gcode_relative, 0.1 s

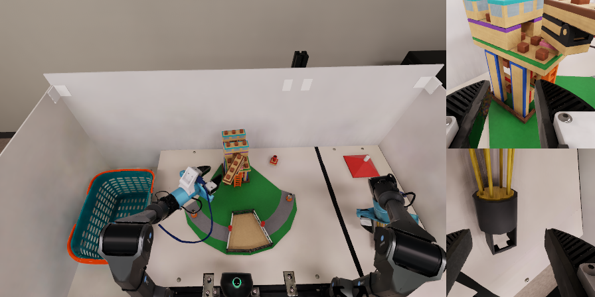R 187 -495 90, -27 -41 -87, -36 -79 49, 75. L 409 111 140, 70 -68 -23, -70 -71 0, 43. Camera -80 70 905, 63 0 -78, -2 -100 -1

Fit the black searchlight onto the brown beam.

T1 G91 G1 X-0.5 Y-1.1 Z-2.8 A-0.1 B0.6 C-0.1 S73.8
T2 G91 G1 X0.0 Y0.0 Z0.0 A0.0 B0.0 C0.0 S43.3
